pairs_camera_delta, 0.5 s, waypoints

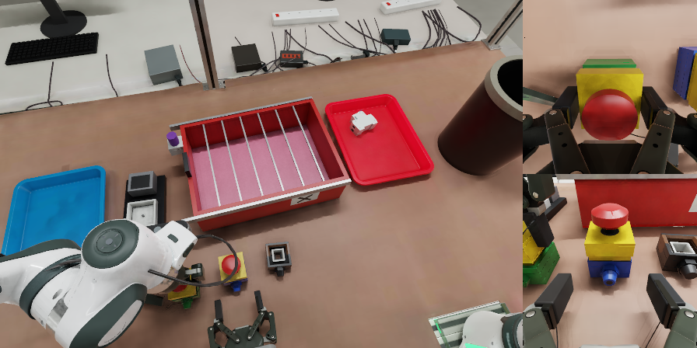R -57 300 689, -20 -64 74, 98 -19 10, 82. L -193 266 687, 1 48 88, 98 -16 8, 63. Camera 790, -1 -48 -88

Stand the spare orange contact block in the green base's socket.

R: grip=-1 | L: position x=-1 y=+11 z=+20 rotation rx=+0.0 ry=-0.4 rz=+0.2 grip=-40
